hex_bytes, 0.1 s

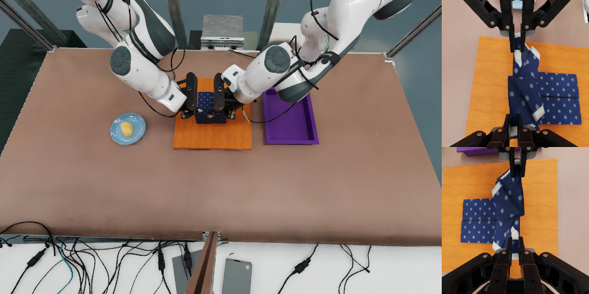R -110 646 388, 39 91 16, 0 17 -99, 12. L 8 646 385, -39 91 15, -4 -18 98, 12. Camera 932, 0 95 32, 100 0 0

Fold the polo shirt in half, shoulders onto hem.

800800800800800800FF57FA7FF804800800800FF6
